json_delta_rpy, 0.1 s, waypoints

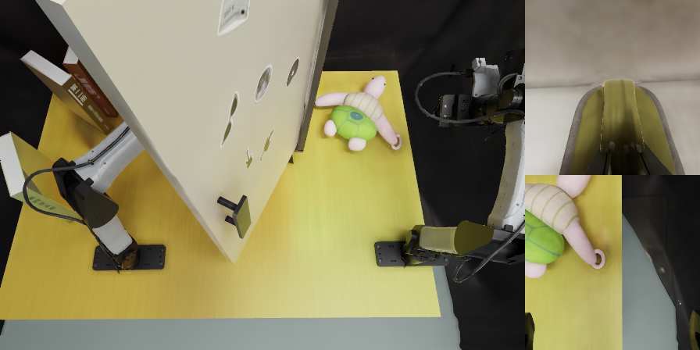R 278 -440 306, 48 2 -88, 1 -100 -2, 98. L 444 135 382, 97 -2 -24, -2 -100 -1, 15. Camera -154 16 1014, 37 0 -93, -1 -100 -1

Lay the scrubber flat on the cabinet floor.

{"right": {"position": {"x": -0.1, "y": 0.0, "z": 0.0}}, "left": {"position": {"x": -18.0, "y": 0.2, "z": 22.0}, "rotation": {"roll": 0.0, "pitch": -0.1, "yaw": -0.2}, "grip": 0.01}}
